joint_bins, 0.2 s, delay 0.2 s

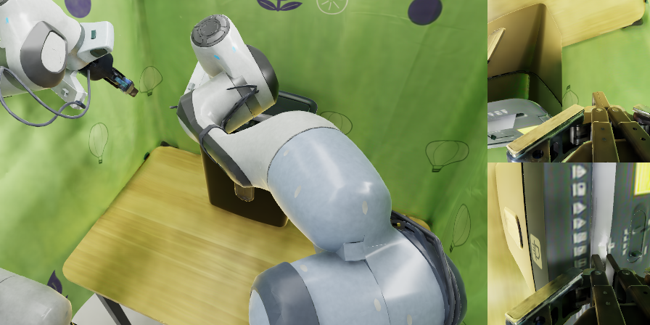R joints -7 7 46 -98 -30 124 141, 593 56 424, 51 -1 -86, 86 -1 51, 8. L joints 3 -30 5 -131 -16 129 35, 508 340 463, 50 -18 -85, 34 94 0, 0. Camera -84 -211 1001, 64 27 -72, 39 -92 0

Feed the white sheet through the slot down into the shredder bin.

129 128 127 129 128 127 128 78 128 128 128 128 128 128 128 1
